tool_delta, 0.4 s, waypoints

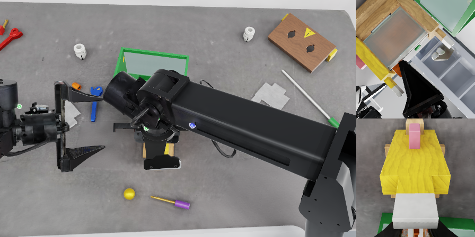R -12 593 274, -1 97 26, -100 -1 0, 13. L -133 549 269, 88 36 30, 4 -71 71, 101. Camera 704, 5 89 46, 100 -5 0

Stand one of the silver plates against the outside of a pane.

R497497486500499501499 L500500500500500500501
